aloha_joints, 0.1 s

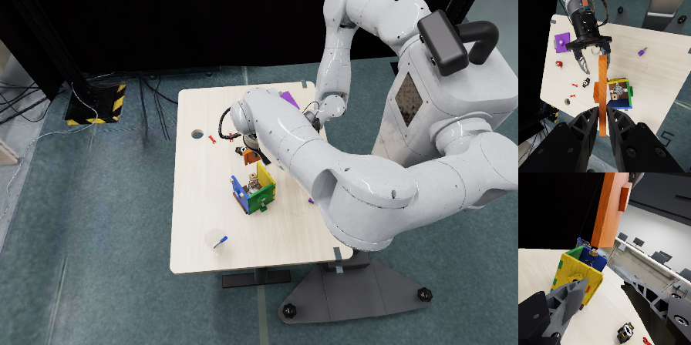R joints -48 -23 -25 -112 17 -19 -54, 338 -148 145, 85 48 -20, 52 -72 46, 59. L joints -24 -71 28 -95 -23 -9 -54, 394 -57 297, 0 -29 -96, -30 91 -28, 10. Camera 428 470 1071, -4 -50 -86, -100 9 0
[-0.414, -1.235, 0.497, -1.652, -0.397, -0.151, -0.943, 0.12, -0.837, -0.408, -0.440, -1.946, 0.305, -0.340, -0.943, 0.75]

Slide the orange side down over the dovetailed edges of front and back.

[-0.390, -1.391, 0.490, -1.457, -0.454, -0.137, -1.043, 0.00, -0.919, -0.503, -0.448, -1.835, 0.191, -0.358, -1.108, 0.76]
